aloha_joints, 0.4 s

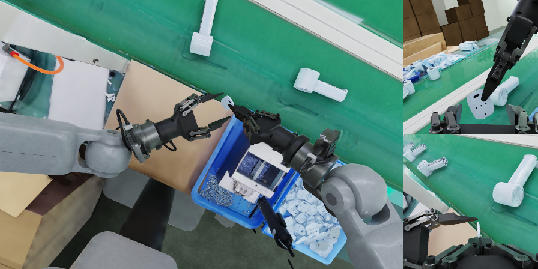R joints 31 30 -95 102 102 -19 -23, 438 -57 164, 12 79 -60, 66 -52 -55, 2. L joints 14 -41 69 -114 -39 -1 -34, 429 -41 156, 70 -66 -25, -71 -67 -22, 64. Camera 436 30 760, -15 -9 -98, 43 -90 1
[0.248, -0.712, 1.212, -1.987, -0.673, -0.011, -0.594, 0.71, 0.537, 0.517, -1.657, 1.778, 1.781, -0.334, -0.405, 0.03]

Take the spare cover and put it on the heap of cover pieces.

[0.281, -0.708, 1.212, -2.050, -0.704, 0.054, -0.698, 0.72, 0.599, 0.394, -1.670, 1.822, 1.741, -0.395, -0.418, 0.00]
